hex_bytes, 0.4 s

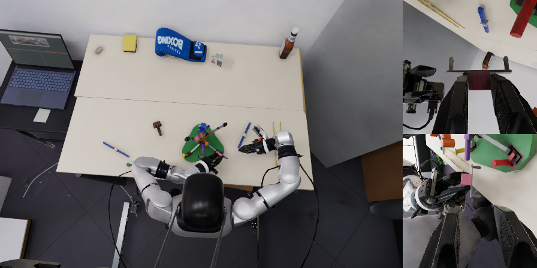R 183 920 253, -85 53 -6, 52 84 12, 30. L 90 959 239, 71 40 58, -70 39 59, 19. Camera 1079, 1 94 33, 100 -1 0

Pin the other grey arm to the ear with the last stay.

85B7F38166338C55D3A128B39B56B288E76E6EEFFF
